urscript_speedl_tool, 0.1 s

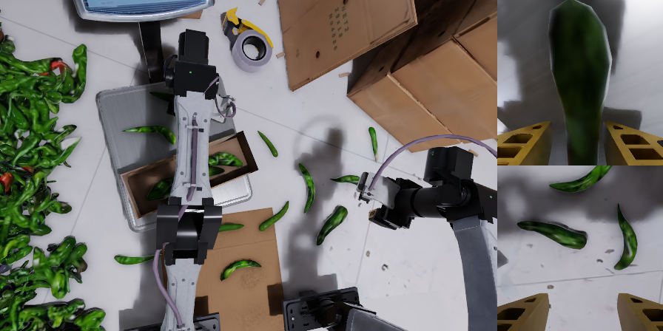R 472 624 -7, -1 100 -2, 41 2 91, 45. L 33 741 239, -1 99 16, -26 15 -95, 34. Camera 851, 25 96 11, 97 -25 0

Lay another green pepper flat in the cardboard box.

speedl(in_tool([0.000, 0.000, 0.000, 0.00, 0.00, 0.00]), a=5) # right
rq_move(132) # right
speedl(in_tool([-0.003, -0.005, 0.004, 0.00, 0.00, 0.00]), a=5) # left
rq_move(187) # left
